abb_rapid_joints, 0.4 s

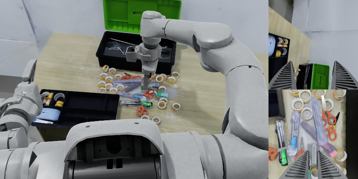R joints 1 -18 -107 -58 32 -52 58, 603 -129 32, 2 2 -100, 96 -28 1, 23. L joints 126 -12 -10 -167 -96 12 56, 440 266 277, 93 3 -36, 36 2 93, 119. Camera -169 -13 903, 65 -5 -76, -8 -100 0
T_ROB_R: MoveAbsJ [1.1,-17.6,-106.6,-58.1,32.0,-51.9,58.3], vmax, fine, tool0;
T_ROB_R: g_MoveTo 22.8;
T_ROB_L: MoveAbsJ [125.9,-11.7,-9.8,-166.7,-95.9,11.6,55.6], vmax, fine, tool0;
T_ROB_L: g_MoveTo 118.9;

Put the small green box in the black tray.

T_ROB_R: MoveAbsJ [1.2,-16.8,-106.6,-56.5,32.0,-51.1,59.0], vmax, fine, tool0;
T_ROB_R: g_MoveTo 13.2;
